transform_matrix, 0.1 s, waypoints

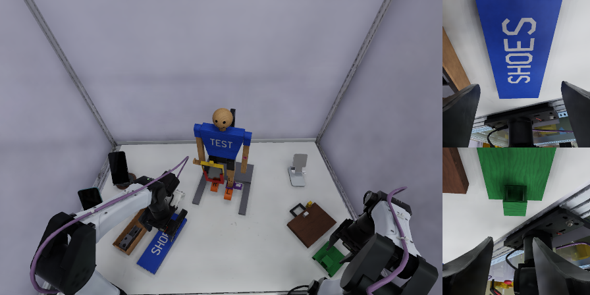R 134 -404 101, -8 13 -99, -82 -57 -1, 46. L 227 201 72, 0 0 -100, -42 -91 0, 90. Camera -79 -18 836, 69 -1 -72, -2 -100 0
right matrix: 0.568 -0.819 -0.080 0.134 -0.809 -0.574 0.126 -0.404 -0.149 -0.007 -0.989 0.101; gripper: 0.046
left matrix: 0.906 -0.424 0.003 0.227 -0.424 -0.906 -0.003 0.201 0.004 0.001 -1.000 0.072; gripper: 0.090

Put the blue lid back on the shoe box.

right matrix: 0.565 -0.822 -0.072 0.134 -0.813 -0.569 0.122 -0.404 -0.142 -0.010 -0.990 0.101
left matrix: 0.904 -0.428 0.007 0.227 -0.428 -0.904 0.000 0.201 0.007 -0.003 -1.000 0.053
